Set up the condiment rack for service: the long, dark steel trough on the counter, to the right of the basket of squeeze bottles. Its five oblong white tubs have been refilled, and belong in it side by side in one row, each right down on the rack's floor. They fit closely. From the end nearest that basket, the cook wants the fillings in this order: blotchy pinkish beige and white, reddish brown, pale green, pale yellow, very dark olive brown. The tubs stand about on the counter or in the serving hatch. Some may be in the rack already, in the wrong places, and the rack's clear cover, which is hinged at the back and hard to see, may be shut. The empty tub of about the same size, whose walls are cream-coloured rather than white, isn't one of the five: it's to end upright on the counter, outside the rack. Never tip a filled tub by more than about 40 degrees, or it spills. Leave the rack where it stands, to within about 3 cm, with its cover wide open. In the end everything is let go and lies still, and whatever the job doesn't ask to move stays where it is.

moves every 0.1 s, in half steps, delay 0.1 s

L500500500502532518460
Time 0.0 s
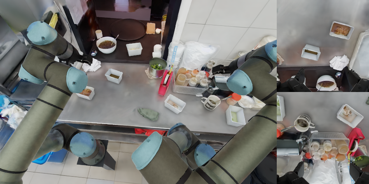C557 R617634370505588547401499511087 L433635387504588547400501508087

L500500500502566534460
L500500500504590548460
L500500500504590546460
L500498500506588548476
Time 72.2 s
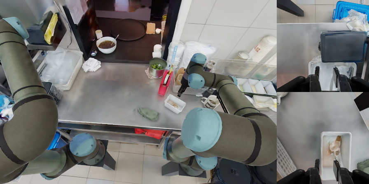C557 R584709382493599491441489420030 L353638376502599517400501510030

R504576500
R502522498
hold
hold
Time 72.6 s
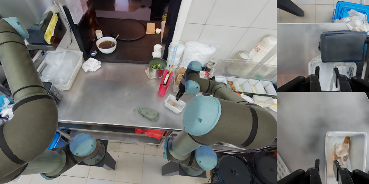C557 R584718382493599491441489420030 L353638376502599517400501510030

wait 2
R500500500500502500470
R500500500500502500470
R500500500500502500471
R500500500500500500485
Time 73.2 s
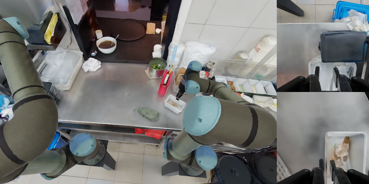C557 R584718382493599491440489421003 L353638376502599517400501510030

R500468500
R500436500
R526404497500506500500
R549400490500510500497
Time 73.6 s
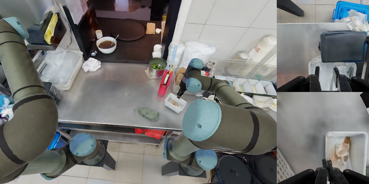C557 R584711382493599491440488421003 L353638376502599517400501510030

R577408485502524500497
R588422481502536500497
R596432478500544500497
R598432478500544500497
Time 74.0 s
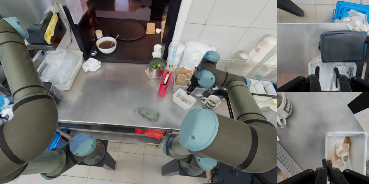C557 R600694378491599492425488435003 L353638376502599517400501510030

R598434478500544500497
R598434478500546500497
R598436478500544500497
R596436478500544500497
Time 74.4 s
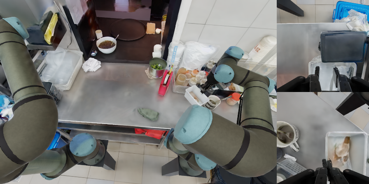C557 R616683374490599495411488455003 L353638376502599517400501510030

R561460487500526500497
R524482495500512500497
hold
hold
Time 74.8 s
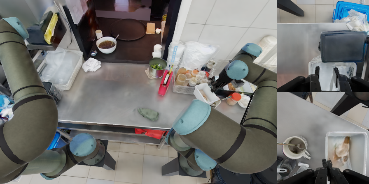C557 R626677372489599496406488469003 L353638376502599517400501510030

R511492507500502498497
R543476525500510498497
R593456549500520500497
R639440566500530500497
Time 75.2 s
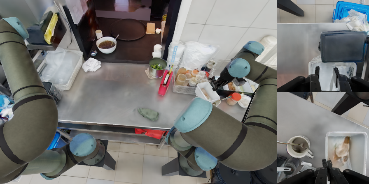C557 R633673376489599497404489474003 L353638376502599517400501510030

R670436570500536500497
R685440564500540500497
R688450554500540502497
R672462540500536502497
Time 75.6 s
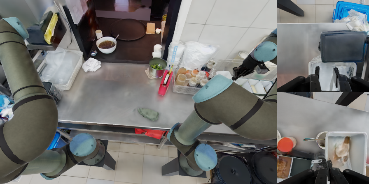C557 R666661388489599500401489498003 L353638376502599517400501510030

R640476527500528500497
R590488513500518500497
R541498505500508500497
R512502501
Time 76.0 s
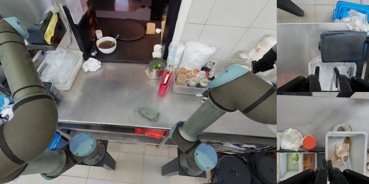C557 R685657392489599501401489511003 L353638376502599517400501510030

hold
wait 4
R510542533
R523638604
R517728661
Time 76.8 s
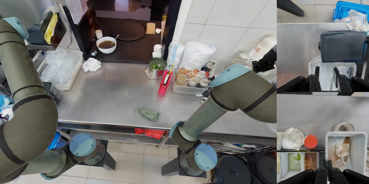C557 R688666398489599502401489512003 L353638376502599517400501510030

R504672616
R491620574
R493546527
R492536521
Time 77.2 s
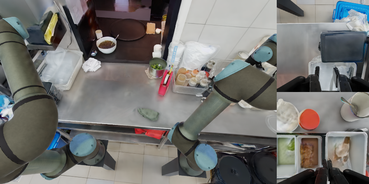C557 R688694417489599501401489511003 L353638376502599517400501510030

hold
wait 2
R500544502
R498622502
R496654500
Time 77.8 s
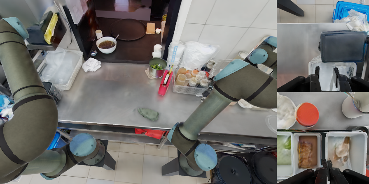C557 R688702417489599502401489511003 L353638376502599517400501510030

R494598499
R498530500
hold
hold
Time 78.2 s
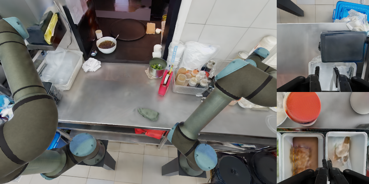C557 R687714417489599501401489511003 L353638376502599517400501510030

hold
R500500500498500500527
R500500500498500500527
R500500500498500500527
R500500500500500500516
